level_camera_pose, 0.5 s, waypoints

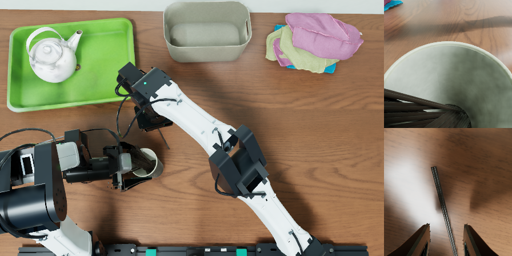R -70 872 312, -2 100 2, 96 1 28, 25. L -94 838 186, 96 23 14, 14 0 -99, 66. Camera 904, 3 94 33, 100 -3 0
R483718328498600502596501528025 L477709296596523514514500401066

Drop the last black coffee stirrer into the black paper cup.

R484724326501600499596499528026 L477709296596523514514500401065
